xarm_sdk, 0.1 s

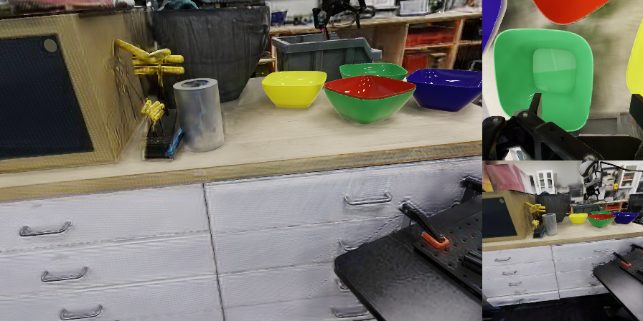R 681 -131 204, -17 -26 -95, 52 80 -31, 88. Camera -100 568 320, 82 -33 -47, -41 -91 -7
arm.set_servo_cartesian([680.7, -130.8, 203.8, -162.0, -0.1, 147.1])
arm.set_gripper_position(850)

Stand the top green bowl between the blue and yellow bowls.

arm.set_servo_cartesian([683.5, -133.1, 202.0, -162.0, 0.2, 147.0])
